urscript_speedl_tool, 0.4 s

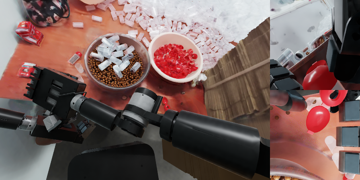R -179 476 112, 29 94 19, 48 3 -88, 34, tips -112 -66 130, -105 -107 132, -79 -123 130, -57 -143 123. L -155 506 122, 32 -8 94, 95 -4 -32, 22, tips -110 68 129, -102 104 125, -71 113 124, -48 131 116. Camera 585, 13 94 32, 99 -13 0

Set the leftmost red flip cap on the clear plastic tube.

speedl(in_tool([0.005, 0.006, -0.009, 0.01, 0.02, 0.00]), a=5) # right
rq_move(154) # right
set_thumb([-0.001, 0.009, 0.007]) # right
set_index([-0.014, -0.018, 0.010]) # right
set_middle([-0.020, -0.026, 0.009]) # right
set_ring([-0.020, -0.028, 0.008]) # right
speedl(in_tool([-0.002, -0.001, -0.002, 0.00, -0.01, 0.01]), a=5) # left
rq_move(207) # left
set_thumb([0.000, 0.000, 0.000]) # left
set_index([0.000, 0.000, 0.000]) # left
set_middle([0.000, 0.000, 0.000]) # left
set_ring([0.000, 0.000, 0.000]) # left
